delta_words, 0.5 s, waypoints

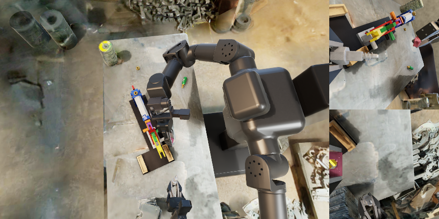R 26 985 166, 24 74 -63, -24 -58 -78, 35. L 45 1058 -45, -9 48 87, 97 26 -5, 26. Camera 1220, 0 95 31, 100 0 0

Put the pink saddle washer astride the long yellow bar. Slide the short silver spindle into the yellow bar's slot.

R left 26 down 4 near 7 tipaway 1 cw 19 tipright 27 close 35 L left 27 down 43 away 69 tipaway 20 ccw 21 tipright 9 close 26
